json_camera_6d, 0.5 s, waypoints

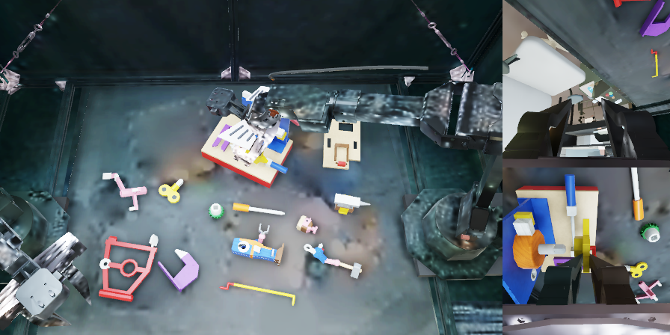R 0 -44 960, -23 32 92, -46 80 -39, 7. L -272 221 694, 46 72 52, 64 -68 37, 36. Camera 961, 1 -45 -89
{"right": {"position": [0.000, -0.044, 0.960], "rotation": [0.861, 0.507, 0.034, -0.456, 0.799, -0.392], "gripper": 0.007}, "left": {"position": [-0.272, 0.221, 0.694], "rotation": [-0.618, -0.154, 0.771, 0.636, -0.675, 0.374], "gripper": 0.036}}

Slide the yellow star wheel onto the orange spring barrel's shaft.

{"right": {"position": [-0.003, -0.050, 0.958], "rotation": [0.855, 0.517, 0.044, -0.459, 0.793, -0.400], "gripper": 0.000}, "left": {"position": [-0.271, 0.221, 0.694], "rotation": [-0.617, -0.157, 0.771, 0.636, -0.676, 0.372], "gripper": 0.036}}
